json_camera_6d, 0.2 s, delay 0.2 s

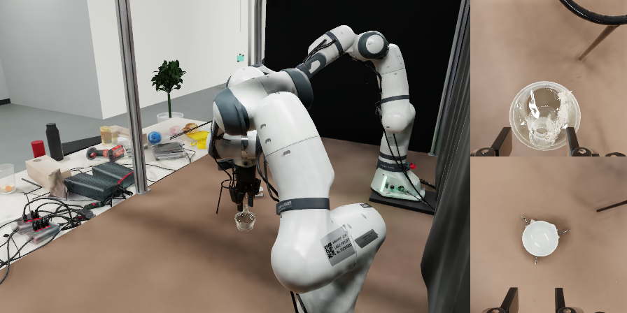R 79 -38 1594, -1 93 36, -93 13 -34, 34. L 38 185 1357, 0 93 36, 73 -25 63, 50. Camera 757, 0 -93 -36
{"right": {"position": [0.079, -0.038, 1.594], "rotation": [0.365, 0.338, -0.867, -0.931, 0.127, -0.342], "gripper": 0.034}, "left": {"position": [0.038, 0.185, 1.357], "rotation": [-0.678, -0.263, 0.686, 0.735, -0.245, 0.633], "gripper": 0.050}}

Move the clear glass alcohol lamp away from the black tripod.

{"right": {"position": [0.079, -0.038, 1.594], "rotation": [0.364, 0.338, -0.868, -0.931, 0.128, -0.341], "gripper": 0.034}, "left": {"position": [0.038, 0.187, 1.363], "rotation": [-0.673, -0.262, 0.691, 0.739, -0.249, 0.626], "gripper": 0.000}}
